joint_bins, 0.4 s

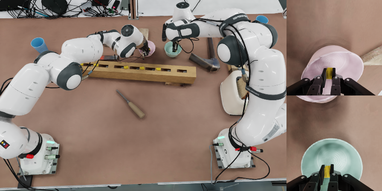R joints 22 43 1 -93 -1 133 -59, 634 -269 43, -1 -2 -100, 99 -14 -1, 16. L joints -40 68 -7 -60 11 157 -144, 643 -89 36, 35 -34 -87, 94 15 32, 16. Camera -200 -24 1073, 43 -2 -90, -3 -100 1

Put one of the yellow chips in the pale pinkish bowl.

131 126 127 125 127 126 133 1 128 120 128 112 129 134 127 1
